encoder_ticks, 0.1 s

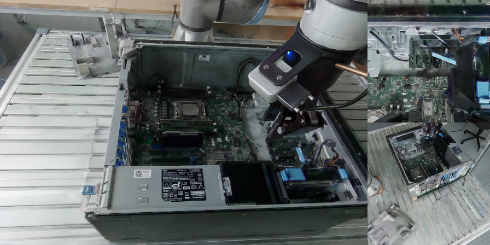R joints 83 -85 105 -111 -89 85, 516 77 191, 1 0 -100, 100 -1 1, 32. Camera 753 -122 494, -62 10 -78, 6 99 8
2996,1084,3247,781,1037,3020,32

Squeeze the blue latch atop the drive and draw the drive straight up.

3004,1106,3214,794,1037,3028,32
